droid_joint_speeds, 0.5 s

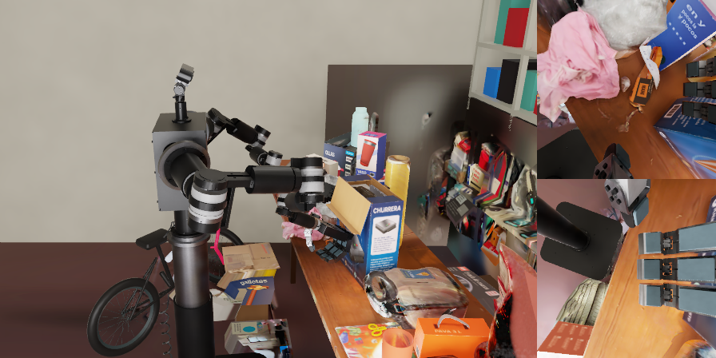R joints -11 87 -31 -78 19 68 106, 479 -29 109, -46 -6 -88, -84 34 42, 14, tips -112 -71 126, -90 -88 120, -67 -106 121, -45 -124 114. L joints -132 -35 -22 115 16 -51 118, 537 216 144, -11 22 -97, 98 19 -7, 114, tips -112 44 143, -158 172 133, -133 193 129, -108 213 120. Torso joints 257. Base. Camera 91 -1651 1027, 11 93 -34, 99 -12 0

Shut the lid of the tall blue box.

[0.15, -0.02, 0.04, -0.14, 0.07, 0.08, -0.02, 0.89, 0.000, 0.000, 0.000, 0.000, 0.000, 0.000, 0.000, 0.000, 0.000, 0.000, 0.000, 0.000, 0.00, 0.00, 0.00, 0.00, 0.00, 0.00, 0.00, 0.00, 0.000, 0.000, 0.000, 0.000, 0.000, 0.000, 0.000, 0.000, 0.000, 0.000, 0.000, 0.000, 0.000, 0.000, 0.000, 0.000]
